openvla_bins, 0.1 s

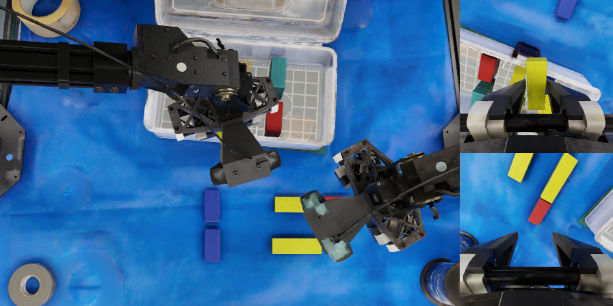R 202 74 680, -3 22 97, -48 -86 18, 51. L -11 -48 702, -2 21 98, -95 29 -8, 26. Camera 787, 0 -21 -98

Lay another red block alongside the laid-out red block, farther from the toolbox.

128 116 127 128 126 117 208 125 134 127 129 125 117 56
